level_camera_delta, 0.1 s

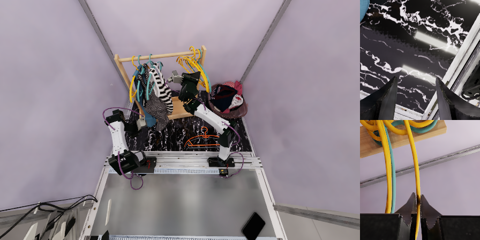R 107 440 594, 29 -20 93, 15 -96 -26, 4. L -319 772 356, 43 87 23, 37 7 -93, 45. Camera 952, -1 86 52, 100 1 0

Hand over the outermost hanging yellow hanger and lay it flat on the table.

R515501453491498494496 L503499503499500501499
